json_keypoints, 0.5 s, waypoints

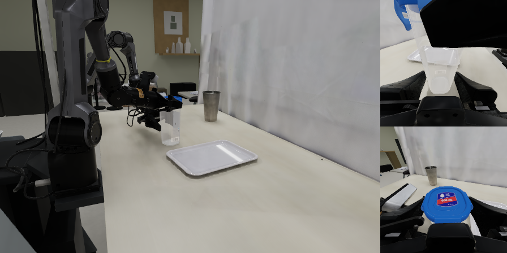R 296 -36 157, 89 36 -26, 38 -93 0, 91. L 288 -12 66, 29 -90 -32, -95 -30 -1, 65. Camera 48 -833 323, 36 88 -29, 93 -38 0
{"right": {"points": [188.9, -79.3, 187.7, 275.5, 15.7, 157.0, 317.0, -86.9, 156.5]}, "left": {"points": [253.4, 96.1, 103.9, 247.8, -25.1, 65.4, 328.4, 0.4, 66.5]}}

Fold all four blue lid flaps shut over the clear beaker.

{"right": {"points": [188.1, -78.9, 187.7, 273.0, 20.1, 156.3, 317.9, -90.6, 156.2]}, "left": {"points": [253.2, 96.0, 104.1, 252.3, -23.7, 65.7, 323.7, -1.0, 66.5]}}
